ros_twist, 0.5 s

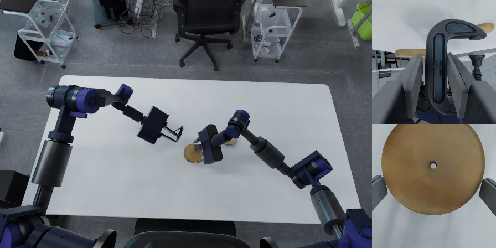R 429 -38 92, 6 37 -93, 96 22 15, 89. L 486 75 113, -28 -84 -46, 92 -37 12, 23. Camera 17 15 1236, 44 1 -90, 5 -100 1

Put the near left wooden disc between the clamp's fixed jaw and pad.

right_twist: {linear: {x: 0.009, y: -0.053, z: 0.009}, angular: {x: -0.02, y: -0.04, z: 0.25}}
right_gripper: {position: 0.048}
left_twist: {linear: {x: -0.054, y: -0.011, z: -0.001}, angular: {x: -0.02, y: 0.00, z: -0.13}}
left_gripper: {position: 0.000}
